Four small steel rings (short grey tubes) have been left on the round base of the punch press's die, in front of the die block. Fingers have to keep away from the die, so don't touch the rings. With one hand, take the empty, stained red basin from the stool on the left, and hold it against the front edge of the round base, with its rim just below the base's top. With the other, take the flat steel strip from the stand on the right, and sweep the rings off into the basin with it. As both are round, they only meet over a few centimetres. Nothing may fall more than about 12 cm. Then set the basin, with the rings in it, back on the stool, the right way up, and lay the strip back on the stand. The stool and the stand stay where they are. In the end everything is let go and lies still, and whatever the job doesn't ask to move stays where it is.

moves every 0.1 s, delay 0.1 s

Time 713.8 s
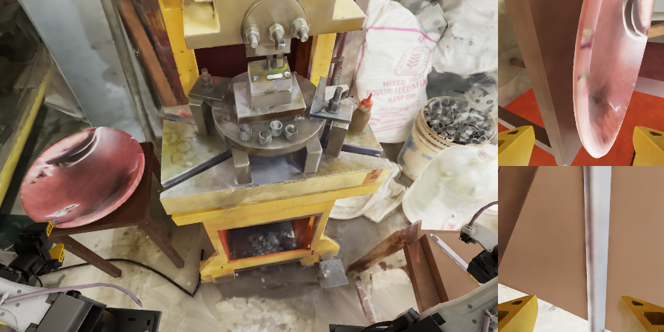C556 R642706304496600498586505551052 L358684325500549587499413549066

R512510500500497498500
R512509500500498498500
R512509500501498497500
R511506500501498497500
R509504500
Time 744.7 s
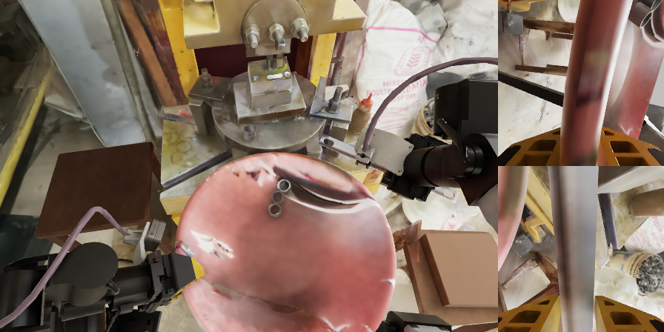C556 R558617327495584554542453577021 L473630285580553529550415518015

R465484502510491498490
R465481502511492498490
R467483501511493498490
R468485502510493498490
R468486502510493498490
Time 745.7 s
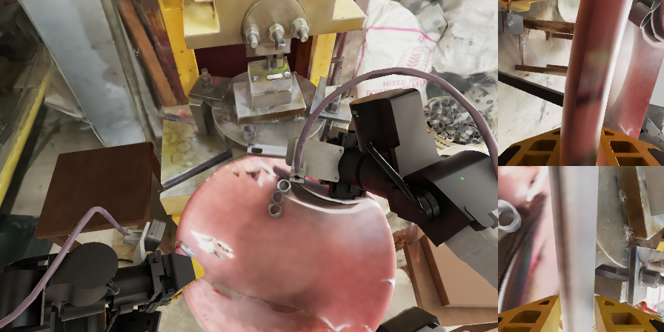C556 R525607328474569567513434574021 L473630285580553529550415518015

R468489503511494498490
R467492504510495498490
R467494504510495497490
R467494504510494497490
R467494504510494496490
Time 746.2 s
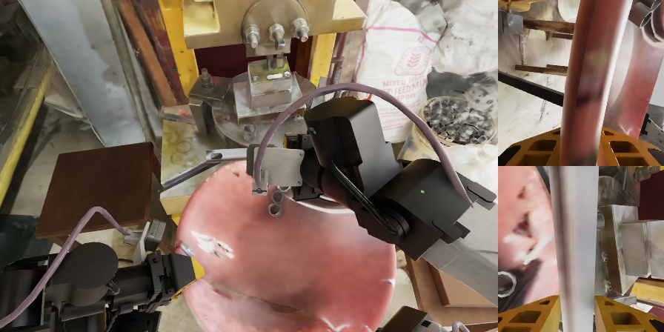C556 R508603328463559572503424564021 L473630285580553529550415518015

R466494504511494496490
R465494504511494497490
R465492504511494497490
R466494504511493497490
R464492504512493497490
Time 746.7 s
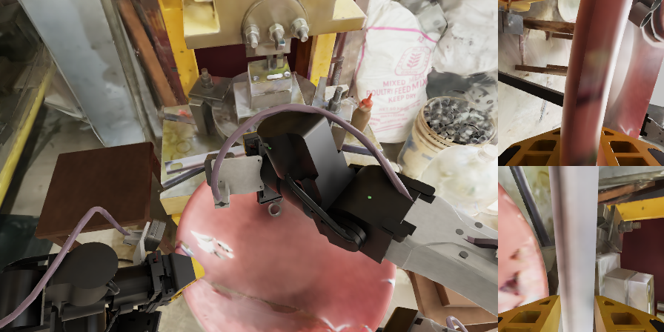C556 R489601328452549573493415553021 L473630285580553529550415518015

R463491504512493498490
R462492504512492499490
R462491505512492500490
R461491504512491500490
R460494502511490501490
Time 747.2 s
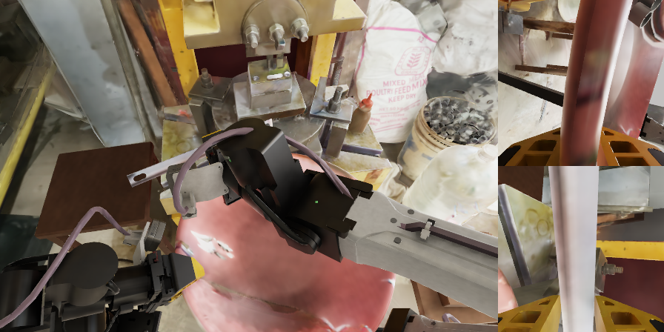C556 R475601329443540572487409540021 L473630285580553529550415518015

R458494503511489503490
R461500503507489506490
R464509503504489509490
R478514502501491506490
R493522500499494501490
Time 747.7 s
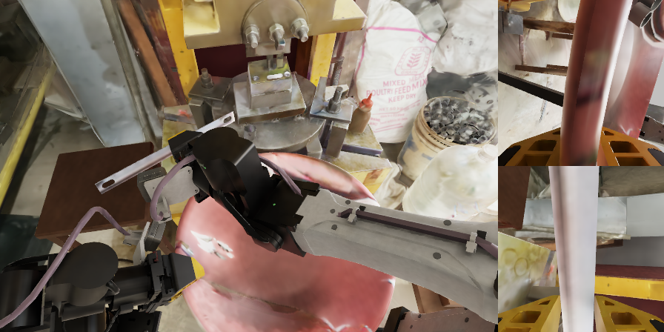C556 R459602331431527567490405528021 L473630285580553529550415518015

R503522501498496498490
R508517504
R512512507500498499490
R513509506
R512504505500498500490
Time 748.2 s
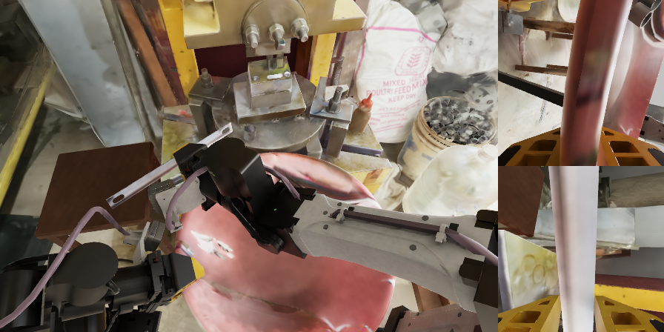C556 R461612331428531562485406530021 L473630285580553529550415518015

R510498503
R510494502
R512494502500500502490
R514494503
R514494503
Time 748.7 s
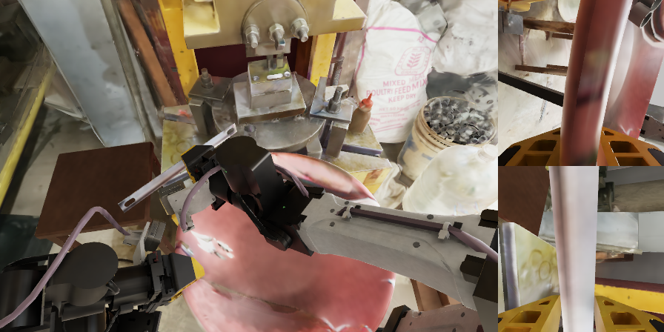C556 R464613331426532559483406529021 L473630285580553529550415518015

R510494502
R507494502
R506494502
R506494502
R506494502
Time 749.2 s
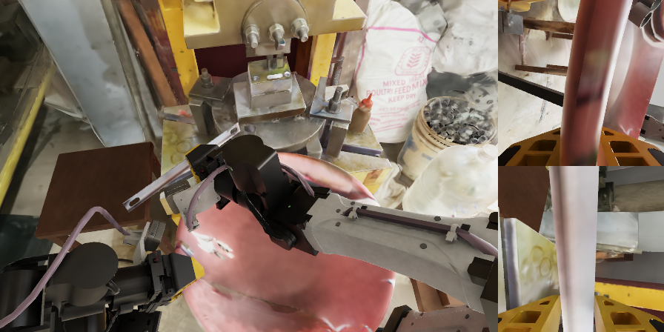C556 R465613331426532559483406529021 L473630285580553529550415518015

R505494502
R503495502
R502496502
R501497501
R501497501
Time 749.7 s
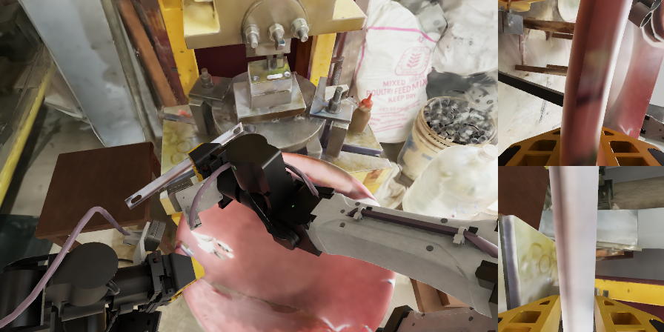C556 R466612331426531560485406530021 L473630285580553529550415518015

R500498501
hold
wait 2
R507500501500499500490
R514501502499498499490
R520501501498499499490
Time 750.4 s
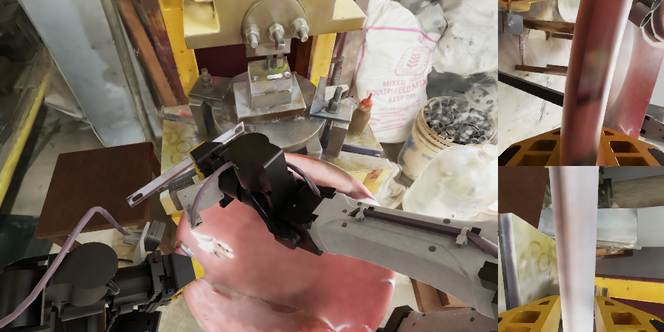C556 R468612332427531561485406531021 L473630285580553529550415518015

R519501497498499498490
R516502493497503497490
R515503491496508497490
R512500491496512496490
R510498491496516496490
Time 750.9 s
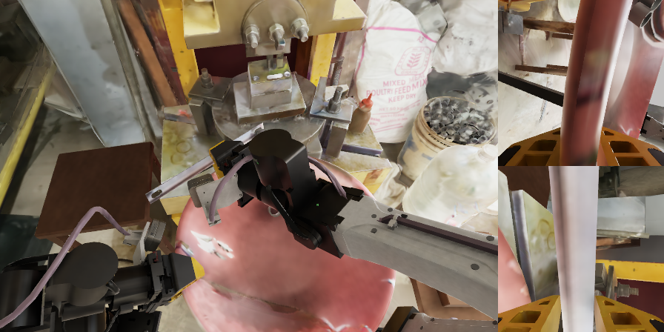C556 R477612332432536563484408536021 L473630285580553529550415518015

R507497491496519496490
R507494494495522497490
R506496495494524498490
R505497495494525499490
R504499492495524500490
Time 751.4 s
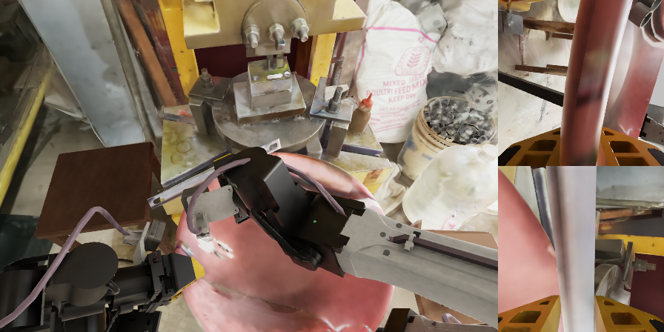C556 R480615325450549572482413546021 L473630285580553529550415518015

R502499492496523500490
R512489499496516500490
R523480507497509500490
R521474510499504502490
R524469509499501503490
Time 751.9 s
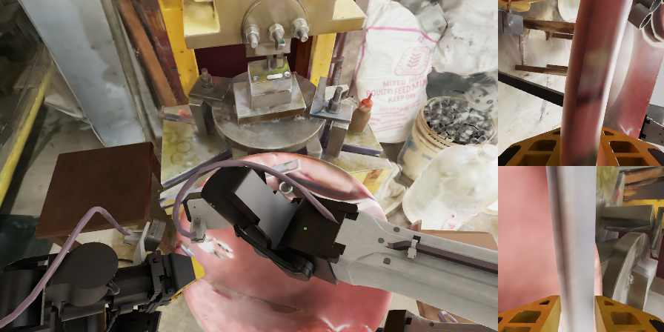C556 R490616323471559575487420558021 L473630285580553529550415518015

R525472505497498502490
R529478504494497501490
R529480504493496502490
R527482503493497503490
R527484502493497504490
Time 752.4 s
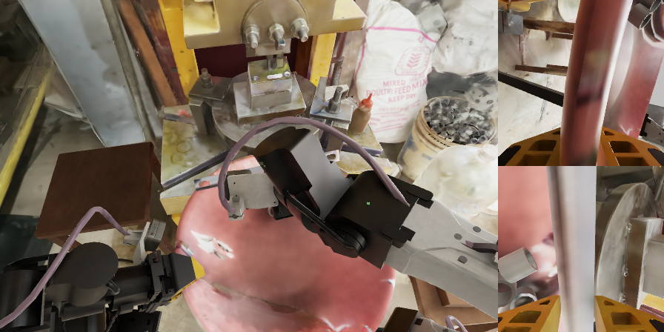C556 R507611325475567570490426566021 L473630285580553529550415518015

R527485502493498505490
R528485503493499506490
R527486502493499507490
R526487502493500508490
R526490501493501508490
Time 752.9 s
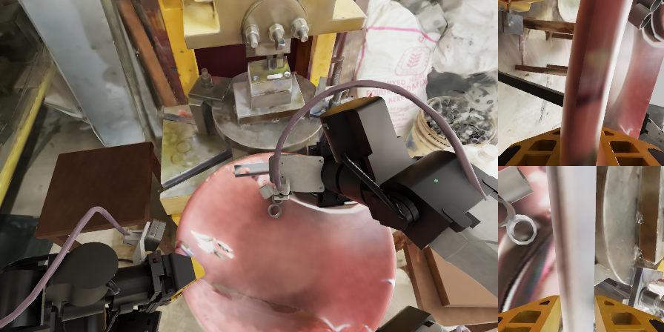C556 R525610326478574563500435576021 L473630285580553529550415518015

R526491502494501508490
R527493501494502508490
R527495501494502508490
R527497501495502508490
R527498502495502508490
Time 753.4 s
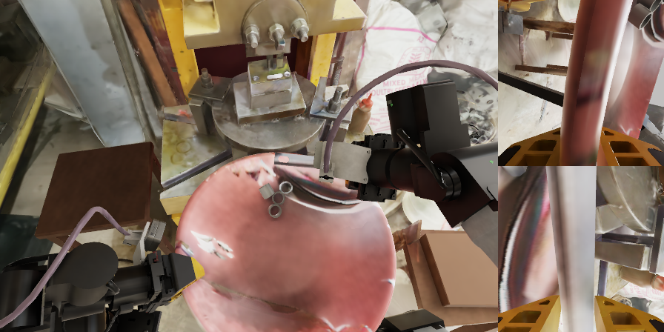C556 R542612326481580557517446582021 L473630285580553529550415518015

R513496503498498506490
R510498504498498506490
R510501504497498506490
R514503503496500505490
R506501504498498504490
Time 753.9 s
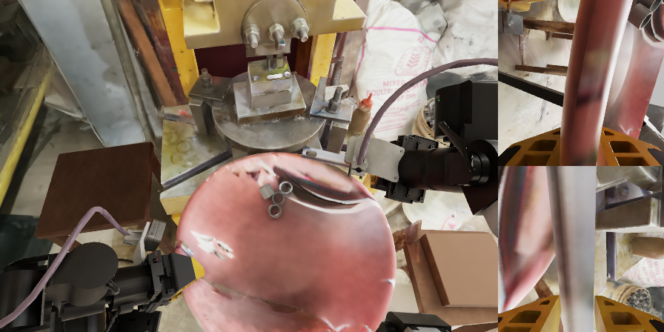C556 R552614325481582554527451583021 L473630285580553529550415518015

R504500504499497504490
R504501504498497504490
R505502504498498504490
R503502504498498503490
R502501504498498503490
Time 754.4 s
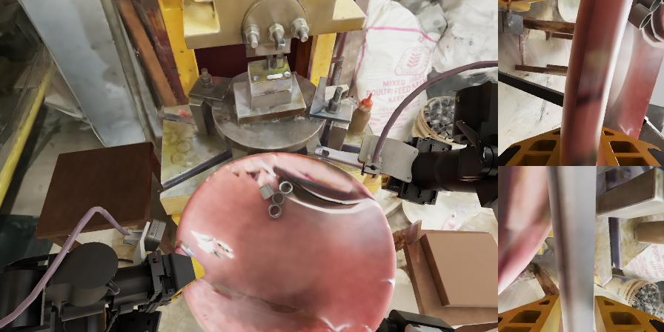C556 R557615325481582553530453583021 L473630285580553529550415518015

R502502504498498503490
R503503504498498504490
R503502504498497504490
R499501504499497503490
R496500504499496503490
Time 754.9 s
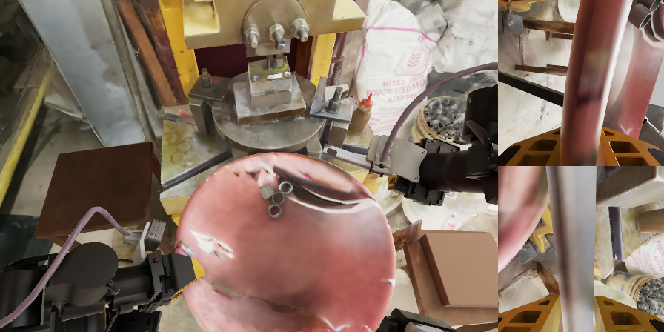C556 R560617325481583552533456583021 L473630285580553529550415518015

R495498504500496503490
R495498504500496502490
R495499504500496502490
R495498504500496502490
R496498504500497502490
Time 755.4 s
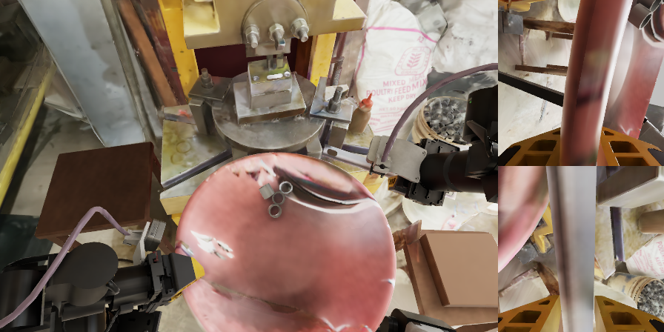C556 R559617325480583551532456584021 L473630285580553529550415518015

R497497503
R498496502
R499498501
hold
hold
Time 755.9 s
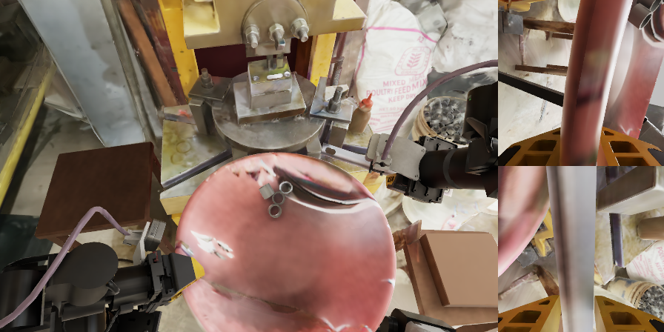C556 R559616326478583551531456584021 L473630285580553529550415518015

hold
R513506499498503501490 L492493496500501500490
R526513498496506503490 L484487492499501500490
R523511498496505502490 L486487493
R520512497496504502490 L490478494
R519511496497503502490 L492473493499502497490
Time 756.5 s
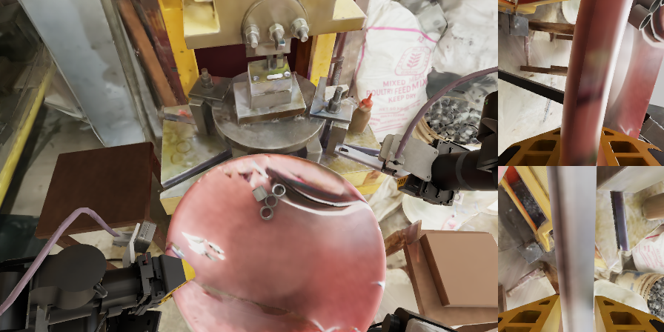C556 R566620325479585549538461584021 L468628284578555530552416518015

R521512496497504502490 L492469492499502497490
R513509497498502502490 L497474493499503496490
R510508497499502501490 L500473493500504495490
R510508497499502501490 L500474493500505496490
R510509496498502501490 L500472494501504496490
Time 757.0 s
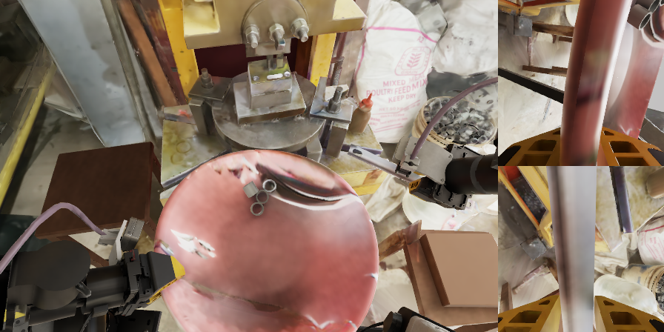C556 R572622325480586548542463583021 L465624283577557531552417521015

R509510496498501502490 L500473494501505495490
R508510497498501502490 L501476492501506496490
R507509497 L501480489500507497490
R507509497498502501490 L502482487500509498490
R507508496 L502482488500508498490
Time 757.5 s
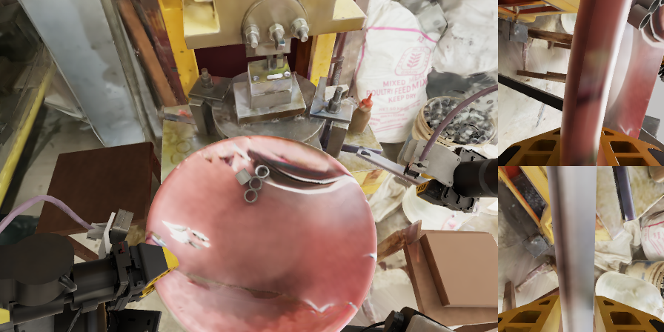C556 R576625324480586547545466583021 L464618285576555535550416523015

R504507497 L503484488500509497490
R502507497 L503486488500509497490
R501506498 L504488487500509497490
R501506498 L504488486500510497490
R501506498 L504488486500510497490
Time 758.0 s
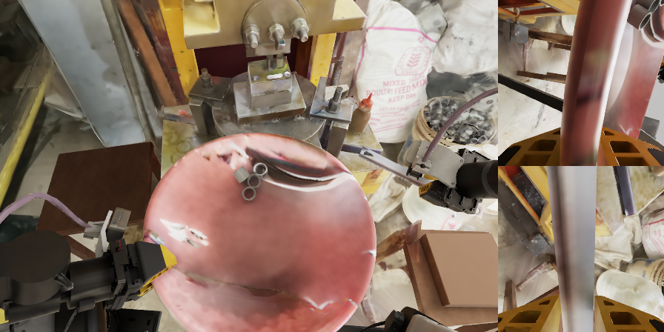C556 R577625324480586546545466582021 L463617286576555536550416523015

R501506498 L504488486500509497490
R500506498 L504490487500509497490
R499506497 L504494489500508498490
R498506497 L502498493499505500490
R499504498 L501499495500504500490
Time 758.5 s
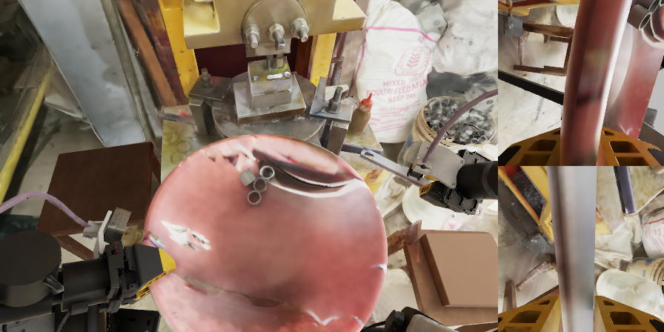C556 R577626324481587546546466582021 L464614283579553530549415520015

R499502499 L501499497
hold
hold
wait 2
R512508497498502501490 L495496502499498500490
R523516495496504501490 L489493503499496500490
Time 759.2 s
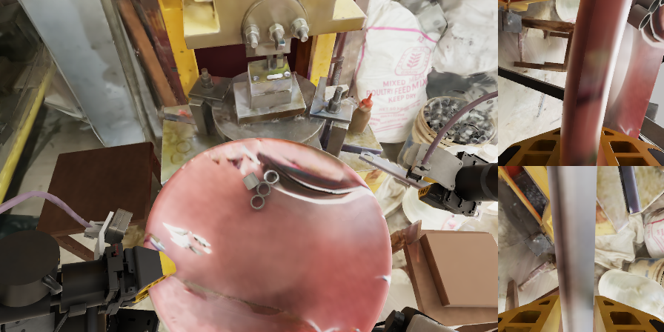C556 R578627323480587546547467582021 L464614282580553529550415519015

R531523493494505501490 L479486504499493500490
R532524493494504500490 L472480505500490499490
R532525492494503499490 L467476506501486498490
R532526491494502498490 L466476507501483497490
R532527491493501498490 L467481508501479497490
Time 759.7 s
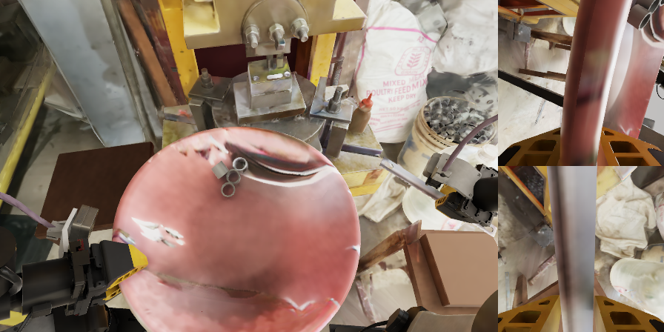C556 R590636321481589541554474580021 L454608283575555538548417526015

R532527490493501497490 L467487510501476498490
R532527490493500496490 L471492510501476499490
R533526491493500496490 L475494506501480500490
R533527490492500496490 L479496505500480499490
R535526491492499495490 L479498507500479500490
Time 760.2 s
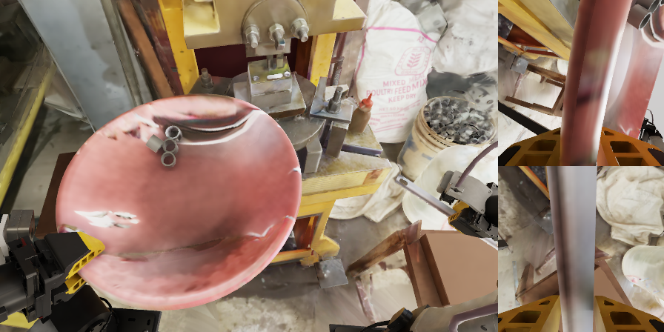C556 R601649317481592534557482580021 L440602287558553562535415539015

R537523493493499494490 L480500510500478500490
R538522494493499493490 L481502511499478500490
R538524494493500494490 L481504514499477500490
R537525492492500494490 L480505516499476500490
R537526492492500494490 L478507520499475500490
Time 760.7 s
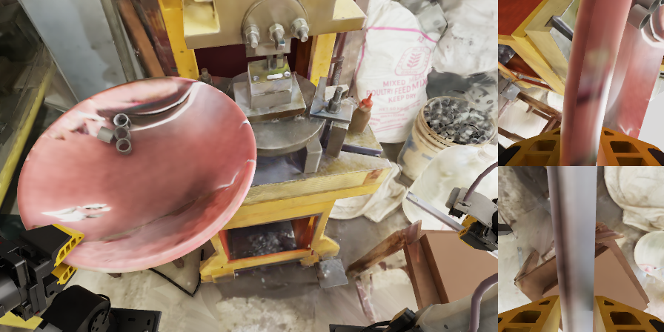C556 R613664313483595525558489581021 L431601291534552578520415548015

R537525491492500494490 L478509524499475500490
R538526491492500494490 L476514528498475500490
R538526491492501494490 L474523531495474501490
R538527491492501494490 L471531533492474500490
R537527491492501494490 L468534535491473500490
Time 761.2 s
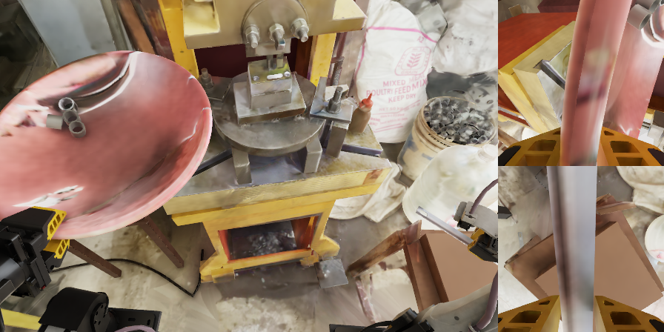C556 R625677310485597517559495580021 L423599300509547588505412547015

R536528490492502494490 L466535534492476499490
R536529490492502495490 L465535532493479499490
R535529490492502495490 L472536529494489498490
R535530490492502494490 L484537529495500497490
R534531490492502494490 L488537528496505496490
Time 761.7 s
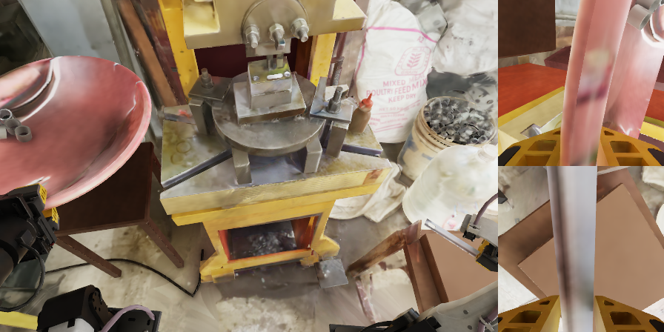C556 R635689308488599512562498579021 L407605311479549584489413548015

R533531490491502494490 L485538526496505496490
R532532489491501494490 L484539524497506496490
R531533489491501494490 L484540522497507496490
R530534489492501493490 L486541520498510495490
R529535489492501493490 L488542518498511495490
